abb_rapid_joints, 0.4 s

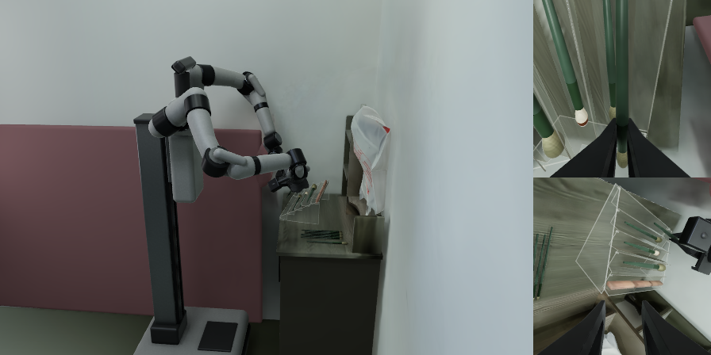R joints -34 40 -37 -100 -86 -66 -5, 430 -39 196, 3 69 -73, -39 68 62, 29. L joints -78 37 -112 -93 19 38 -19, 403 221 93, 27 16 -95, -95 19 -24, 8. Camera 463 -1760 865, -8 94 -34, 100 9 0
T_ROB_R: MoveAbsJ [-33.9,40.2,-36.7,-100.0,-86.3,-65.8,-4.6], vmax, fine, tool0;
T_ROB_R: g_MoveTo 29.2;
T_ROB_L: MoveAbsJ [-77.8,37.5,-112.2,-92.8,18.9,37.7,-18.8], vmax, fine, tool0;
T_ROB_L: g_MoveTo 7.6;

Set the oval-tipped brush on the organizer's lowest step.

T_ROB_R: MoveAbsJ [-34.6,41.2,-36.6,-100.9,-85.1,-65.7,-5.7], vmax, fine, tool0;
T_ROB_R: g_MoveTo 29.8;
T_ROB_L: MoveAbsJ [-73.5,36.6,-112.0,-89.6,18.1,36.8,-16.9], vmax, fine, tool0;
T_ROB_L: g_MoveTo 0.0;
